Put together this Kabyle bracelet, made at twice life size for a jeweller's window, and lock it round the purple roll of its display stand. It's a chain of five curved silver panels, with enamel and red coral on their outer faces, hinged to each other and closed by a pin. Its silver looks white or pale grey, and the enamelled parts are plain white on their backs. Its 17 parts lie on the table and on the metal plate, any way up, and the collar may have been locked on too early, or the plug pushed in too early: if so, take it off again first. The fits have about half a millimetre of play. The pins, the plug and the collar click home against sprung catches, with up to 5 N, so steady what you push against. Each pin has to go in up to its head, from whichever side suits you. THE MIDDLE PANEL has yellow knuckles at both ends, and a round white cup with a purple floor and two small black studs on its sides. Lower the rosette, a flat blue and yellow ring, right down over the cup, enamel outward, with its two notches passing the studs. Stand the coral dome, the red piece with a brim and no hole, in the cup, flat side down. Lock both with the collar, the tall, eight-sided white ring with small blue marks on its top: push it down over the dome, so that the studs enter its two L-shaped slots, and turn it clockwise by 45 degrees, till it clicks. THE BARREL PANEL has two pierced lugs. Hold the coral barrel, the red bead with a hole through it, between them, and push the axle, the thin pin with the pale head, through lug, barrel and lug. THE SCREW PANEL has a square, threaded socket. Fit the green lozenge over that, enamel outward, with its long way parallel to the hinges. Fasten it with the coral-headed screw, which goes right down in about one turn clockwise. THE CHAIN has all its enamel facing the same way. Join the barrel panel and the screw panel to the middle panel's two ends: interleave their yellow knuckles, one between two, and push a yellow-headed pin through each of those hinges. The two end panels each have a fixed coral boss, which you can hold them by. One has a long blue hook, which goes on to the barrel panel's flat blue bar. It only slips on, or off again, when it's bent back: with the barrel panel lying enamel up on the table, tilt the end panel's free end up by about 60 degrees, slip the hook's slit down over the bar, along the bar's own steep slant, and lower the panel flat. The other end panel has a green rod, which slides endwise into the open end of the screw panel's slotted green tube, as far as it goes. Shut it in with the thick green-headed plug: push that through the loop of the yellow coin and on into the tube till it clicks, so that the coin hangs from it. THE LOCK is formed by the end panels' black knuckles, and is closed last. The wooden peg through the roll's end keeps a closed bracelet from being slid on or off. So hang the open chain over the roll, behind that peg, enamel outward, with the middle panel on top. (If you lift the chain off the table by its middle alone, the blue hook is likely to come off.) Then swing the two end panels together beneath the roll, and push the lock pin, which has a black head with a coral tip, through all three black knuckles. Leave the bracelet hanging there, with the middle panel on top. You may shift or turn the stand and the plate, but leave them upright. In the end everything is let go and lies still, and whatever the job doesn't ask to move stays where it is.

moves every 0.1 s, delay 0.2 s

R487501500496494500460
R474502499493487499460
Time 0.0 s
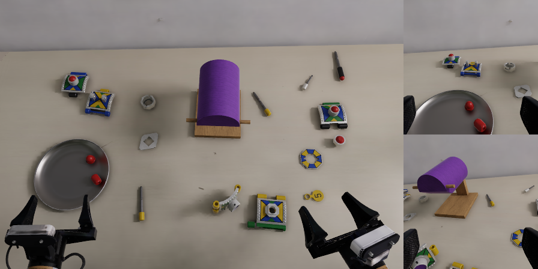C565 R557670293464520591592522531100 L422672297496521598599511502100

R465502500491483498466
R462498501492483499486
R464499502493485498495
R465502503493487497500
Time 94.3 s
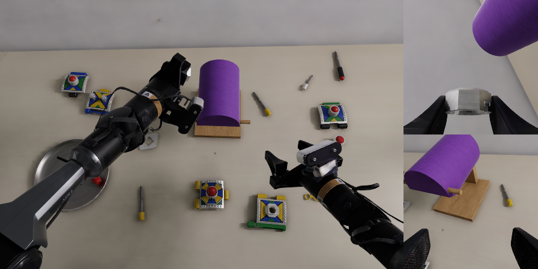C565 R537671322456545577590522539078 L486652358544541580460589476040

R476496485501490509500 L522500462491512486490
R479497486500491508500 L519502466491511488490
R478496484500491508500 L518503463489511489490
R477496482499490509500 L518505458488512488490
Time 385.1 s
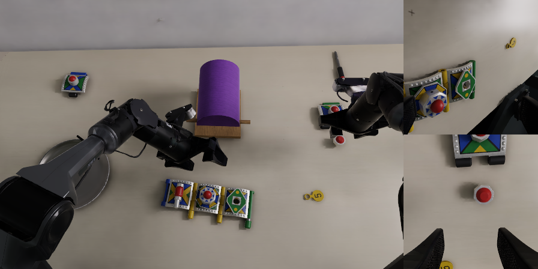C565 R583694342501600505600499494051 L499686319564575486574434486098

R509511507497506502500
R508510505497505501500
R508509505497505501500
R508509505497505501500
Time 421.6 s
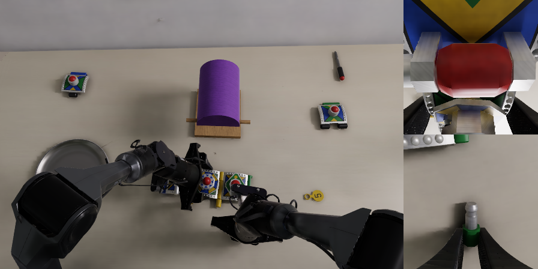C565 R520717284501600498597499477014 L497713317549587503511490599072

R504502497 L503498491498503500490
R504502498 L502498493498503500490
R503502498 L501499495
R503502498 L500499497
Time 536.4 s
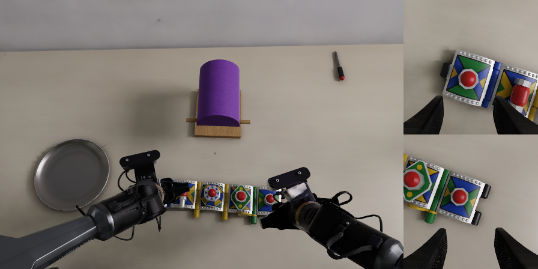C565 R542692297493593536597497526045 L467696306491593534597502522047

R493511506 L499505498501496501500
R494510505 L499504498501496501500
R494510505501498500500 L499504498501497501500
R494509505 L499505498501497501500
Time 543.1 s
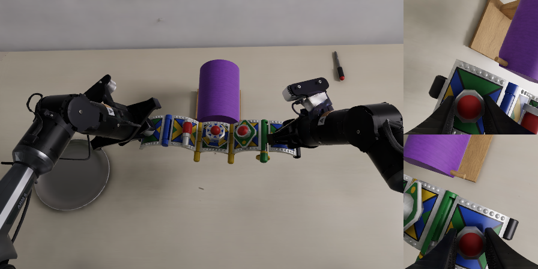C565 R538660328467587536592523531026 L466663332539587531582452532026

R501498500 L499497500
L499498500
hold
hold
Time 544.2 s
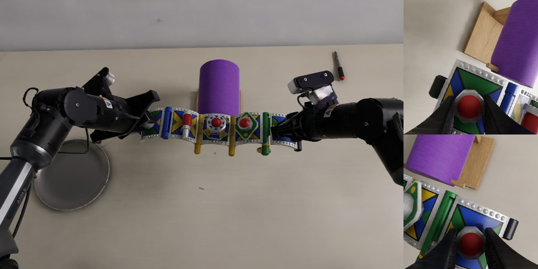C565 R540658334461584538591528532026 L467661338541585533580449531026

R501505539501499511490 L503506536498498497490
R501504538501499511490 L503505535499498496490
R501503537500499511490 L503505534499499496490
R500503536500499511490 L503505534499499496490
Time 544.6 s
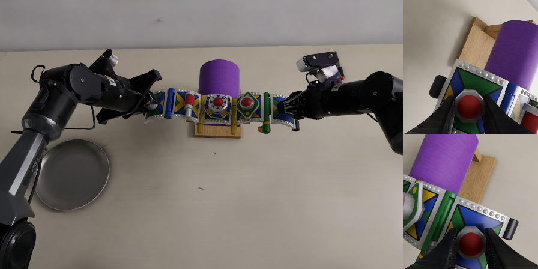C565 R541660346452579538587537533026 L468662350543584533578447532026

R500504535500499511490 L503506533498499496490
R500511526500499509490 L502513525498499497490
R499518519499499507490 L501520517
R498523510499500506490 L501526509
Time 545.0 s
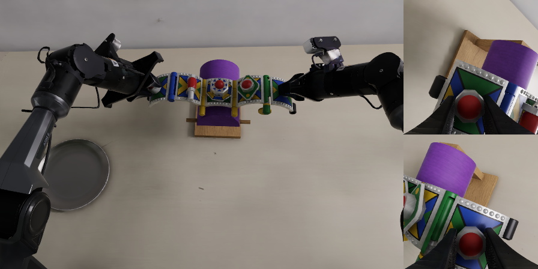C565 R542662358444573539582545535026 L469663360546582533576444533026

R499524507499501505490 L501528507500499498490
R500526504500502508490 L500531505499499493490
R500528503500502512490 L499533503499499489490
R497533502499501515490 L503536502498499484490
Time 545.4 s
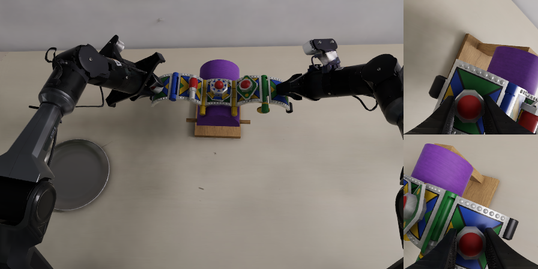C565 R542668360440570538580548537026 L469669362548581533575442533026

R495535502498501517490 L506539502498499481490
R492533501498501514490 L510540501497500478490
R489530501498501511490 L514539501497500476490
R485529500498501509490 L518538499497500477490
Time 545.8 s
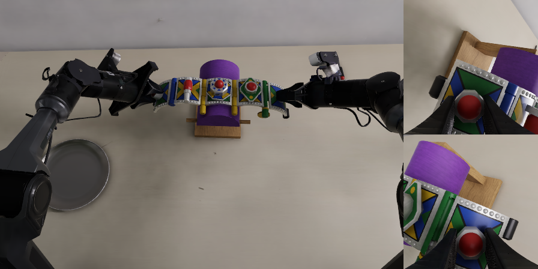C565 R543678360431561539572558537026 L468678363562571533563430533026

R483528500497501509490 L521536498497499479490
R484523499497501507490 L518527496496500485490
R483521498497500510490 L517522496496500489490
R482520497497500512490 L516519495496500492490
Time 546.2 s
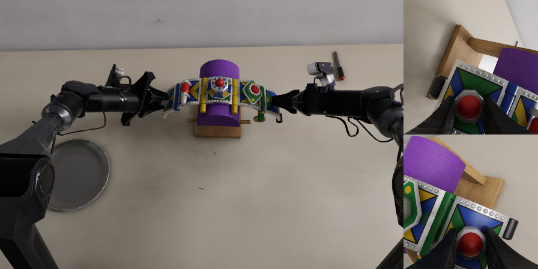C565 R541684361427556540569563537026 L472688364575557534548418532026

R481519496497500513490 L516519494495500493490
R482516496497500512490 L516518493495500494490
R483513495497499512490 L515517493495500495490
R483512495497499513490 L515516492495500496490
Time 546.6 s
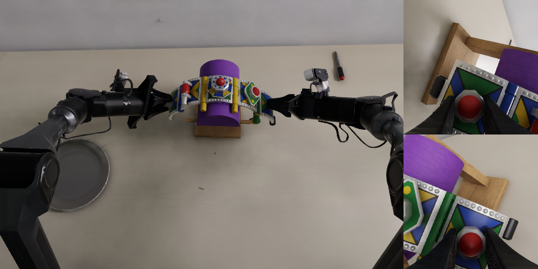C565 R538689362423549541563568537026 L474690364578553534543416532026

R484511494497499514490 L515515492495501496490
R484510494497499514490 L515515492495501497490
R484509494497499515490 L516515492495501497490
R486507494496499512490 L515514492495501497490
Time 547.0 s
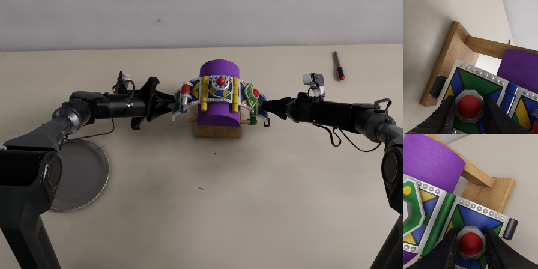C565 R536692362419542541557573538026 L475691364578552534542415532026

R488505493496499509490 L513513492495500497490
R490503493496499507490 L511512492495500497490
R491502493497499506490 L511511492495501497490
R491502493497499506490 L511511492495501497490
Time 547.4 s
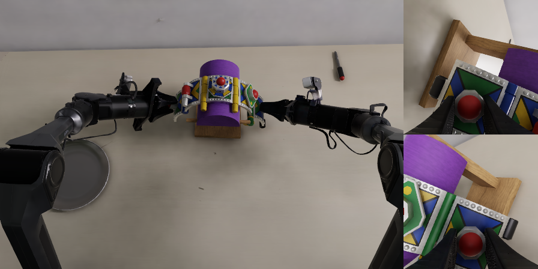C565 R535693362417538541553576538026 L476692364578552534542415532026

R491502493496499506490 L511511492495501497490
R492502494497499505490 L509509493496501497490
R493501495498498503490 L506506494497501498490
R494500496 L504503495
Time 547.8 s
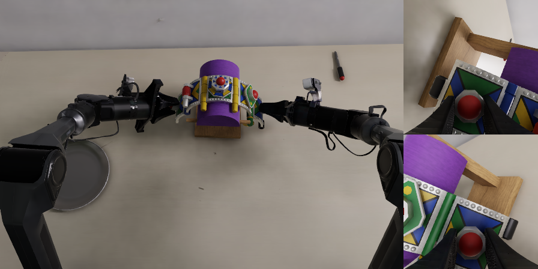C565 R534694362416535541551578536026 L478694364579551534540415535026

R496500497 L502502496
R497499498 L501501497
R497499498 L501501498
R497499498 L500501498
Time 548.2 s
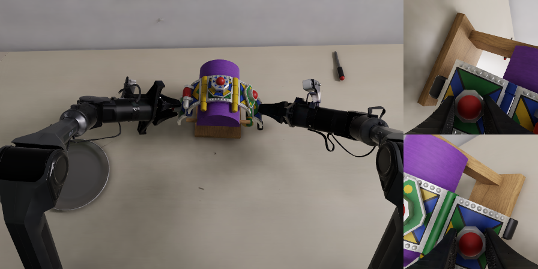C565 R534694361415535541549579536026 L478695363580551533539415536026

R498499499
hold
hold
hold
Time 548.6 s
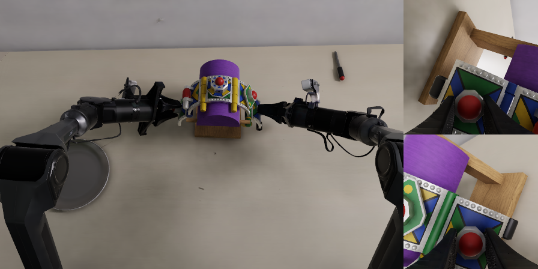C565 R533694361415534540549580535026 L478695363580551532539415536026

R500500500500500500521 L501499500500500500520
R500500500500500500521 L500499500500500500520
R500500500500500500517 L500499500500500500517
R502502501
R502503502
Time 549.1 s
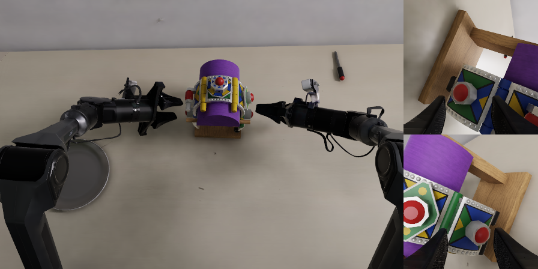C565 R533693361414533539547581536045 L479695362580551532539415536045

R502503502
R502503502
R509500498 L493496498
R516497495 L486492495
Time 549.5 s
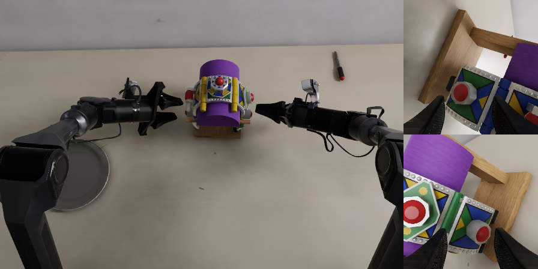C565 R533693361414533539548580536045 L479695362580551532539415536045

R513497494 L488492495
R516497493 L488490495
R515496491 L488489495
R515495491 L489489494
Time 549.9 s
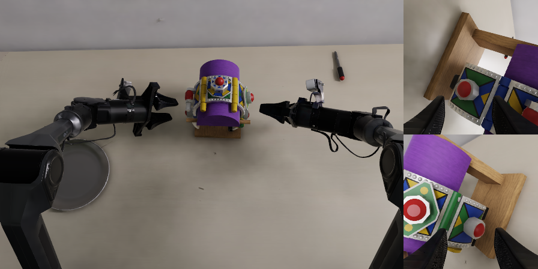C565 R536692360415534540549579536045 L474694362579551533539416537045

R511497492 L493491495
R509497493 L493492496
R508498493 L494493496
R509497493 L493492496
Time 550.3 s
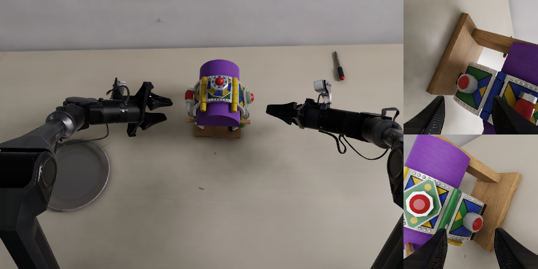C565 R540691359415534540549579536045 L472691360580551532539416537045

R510497493 L493492496
R510497493 L493492496
R508498493 L494493497
R505499494 L497495498
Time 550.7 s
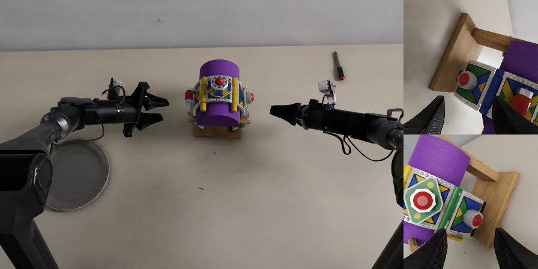C565 R542690357415534540549579536045 L469690359580551532539416537045

R503500495 L499496498
R502500496 L500497499
R503500497 L500496499
R502500497 L500496499
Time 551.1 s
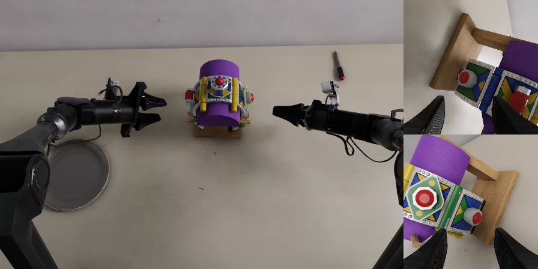C565 R543689357415534540549579536045 L469689359580551532539416537045

R501500498 L500497499
hold
hold
hold
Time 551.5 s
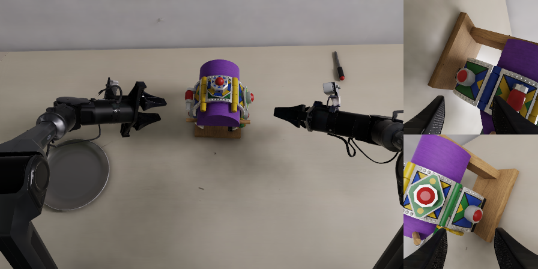C565 R543689356415534540548580536045 L469689359580551532539415536045

hold
R509510505497500492492
R517520509494501485492
R527526515493503478495
R534527520494505475500
R539522525497507475500
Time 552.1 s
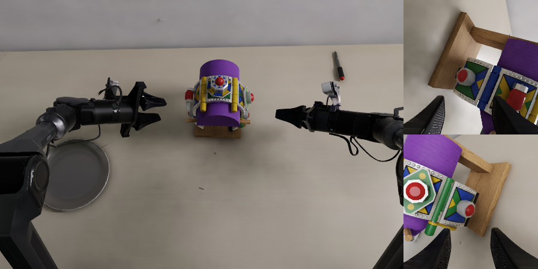C565 R547694356419545537557576531038 L469689358580551532539415536045

R542517528499509476500
R534511523500507482500
R534509524501508483500
R536509526503509482500
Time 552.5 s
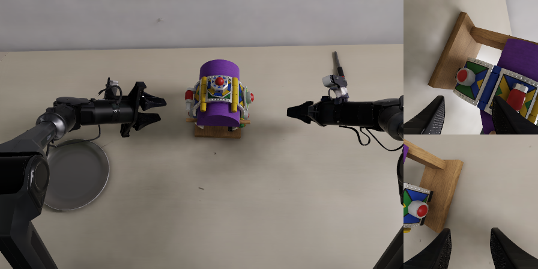C565 R558700362435565539575561525037 L469689358580551532539415536045

R534509525503509484500
R536510527504509484500
R538511528504509483500
R536511527504509484500
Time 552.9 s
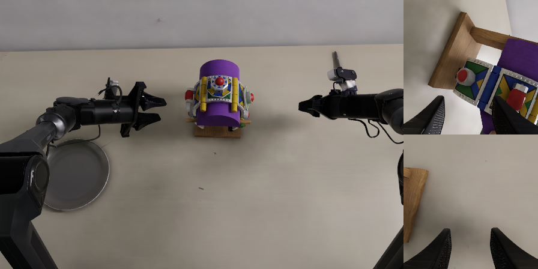C565 R567702368449574544586547520037 L469689358580551532539415536045

R538510528505510484500
R540509530506510484500
R538508530507509485500
R541504532508510484500
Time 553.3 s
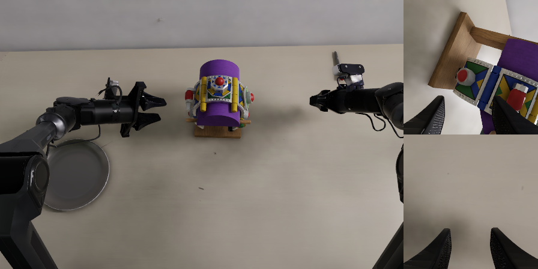C565 R577705374464580549593532515037 L469689358580551532539415536045

R539501531509509485500
R537499530509509486500
R528499522507507489500
R524497520507506491500
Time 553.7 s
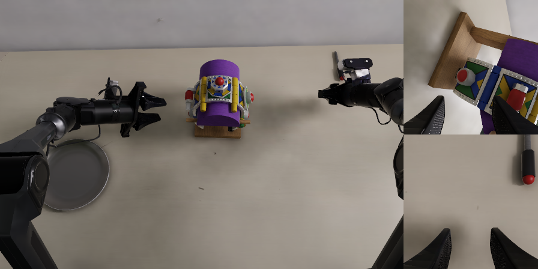C565 R588707382481580556598517509037 L469689358580551532539415536045

R521496519507505492500
R520495519507505492500
R519495518507505493500
R517495516506504494500
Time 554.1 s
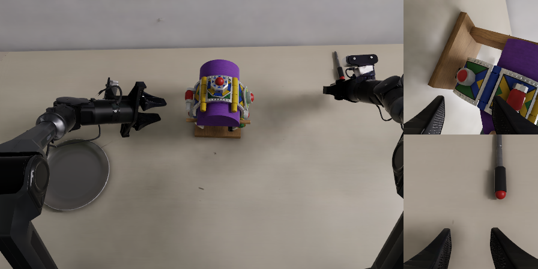C565 R593707386489579561599509506037 L469689358580551532539415536045

R515495515506504495500
R514495514506504495500
R514495514506504495500
R514495514505503495500
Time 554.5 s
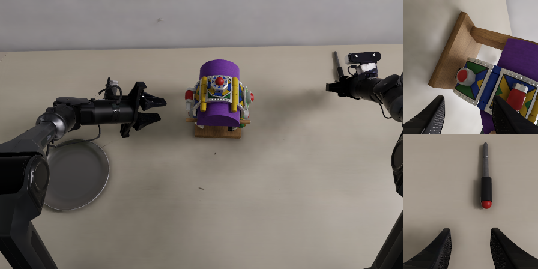C565 R596706388494577563600505504037 L469689358580551532539415536045

R512496512505503496500
R509496510504503497500
R507497509504502497500
R506497508503502498500
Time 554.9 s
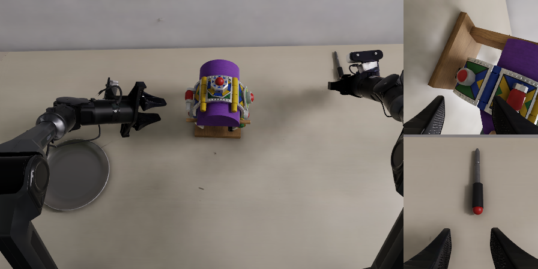C565 R598706389497576565600502503037 L469689358580551532539415536045

R506497508503502498500
R505497508503502498500
R504497506503502499500
R503498504
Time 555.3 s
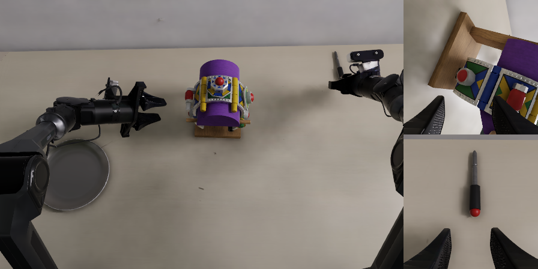C565 R599706390498575566600501502037 L469689358580551532539415536045

R501499502
hold
hold
hold
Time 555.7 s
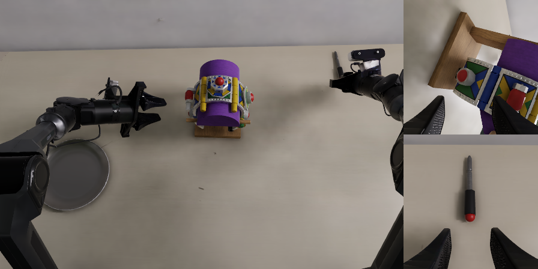C565 R600705391500574567600500501037 L469689358580551532539415536045

R499510510
R499521520
R499526525
R499527524500501500500
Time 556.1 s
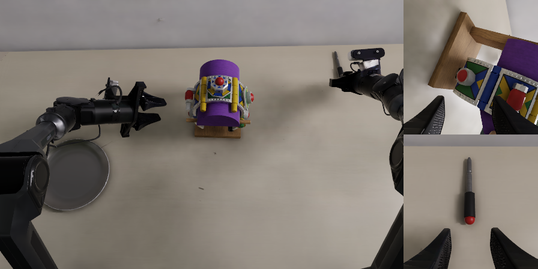C565 R601708394500574568600500500037 L469689358580551532539415536045

R496520518
R495514513
R495507507
R496502503
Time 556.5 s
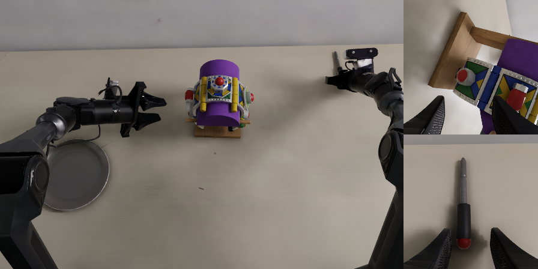C565 R602716401500574567600500499037 L469689358580551532539415536045

R496500501
R496500501
R496500500500499499463
R496500500499499499463
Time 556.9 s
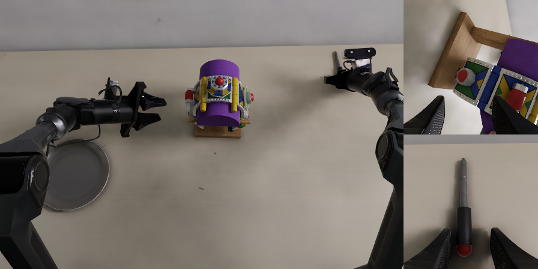C565 R602716402501574568600500499037 L469689358580551532539415536045

R497500500499499500478
R498500500499500500485
R498500499500500500485
R498500499500500500485
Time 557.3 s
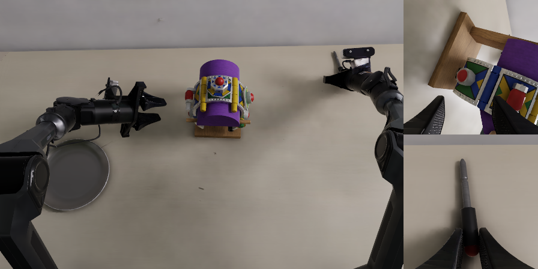C565 R601716402501574567600499499015 L469689358580551532539415536045

R499489499
R500478499
R500468498
R500461499
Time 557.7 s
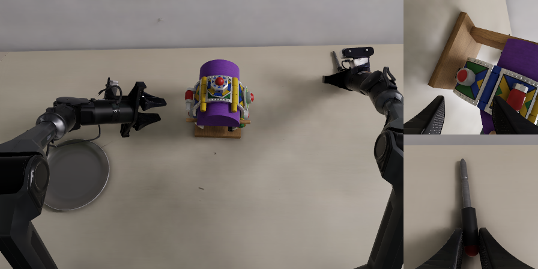C565 R601715401501574567600499499015 L469689358580551532539415536045

R500469501
R501480502
R500489502
R500493501
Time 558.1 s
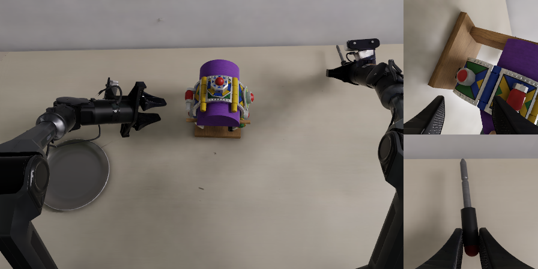C565 R601707401501574567600499499015 L469689358580551532539415536045

R501493501
R501493502
R501493501
R501494501
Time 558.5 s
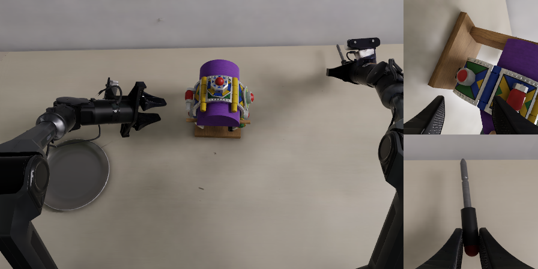C565 R600707401501575567600499499015 L469689358580551532539415536045

R501496501
hold
hold
hold
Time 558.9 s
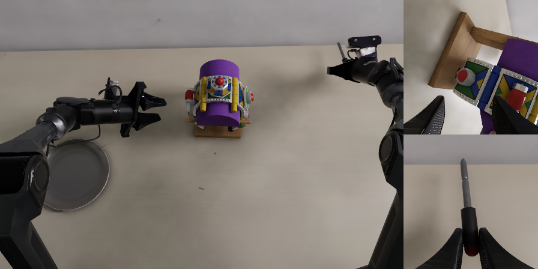C565 R601705402501574567600499499015 L469689358580551532539415536045

hold
R486499495500499502490
R471498491501497503490
R459498487502496504490
R467499491502497503490
R469500488502498502490
